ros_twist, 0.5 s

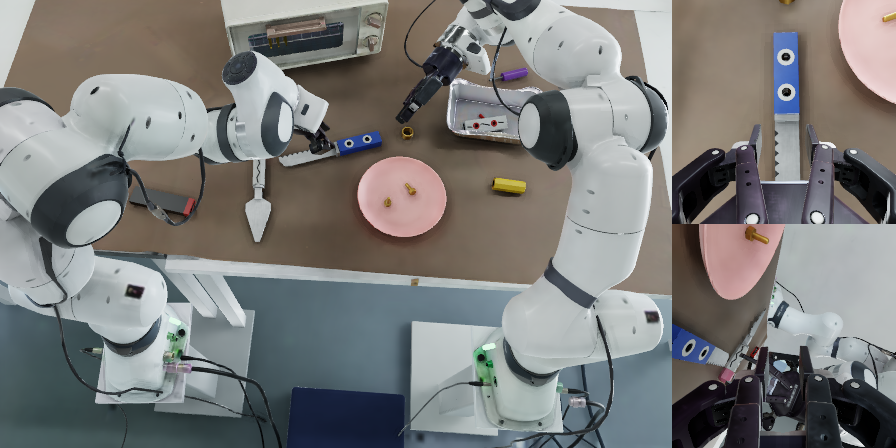R 454 -122 116, -80 55 -24, -40 -19 90, 26. L 422 43 58, 17 -42 -89, -94 -33 -3, 43. Camera -223 -1 1111, 38 1 -92, 7 -100 2

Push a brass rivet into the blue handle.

right_twist: {linear: {x: -0.032, y: -0.012, z: -0.011}, angular: {x: 0.29, y: -0.62, z: 0.13}}
right_gripper: {position: 0.026}
left_twist: {linear: {x: 0.000, y: 0.000, z: -0.002}, angular: {x: 0.00, y: 0.00, z: 0.00}}
left_gripper: {position: 0.044}
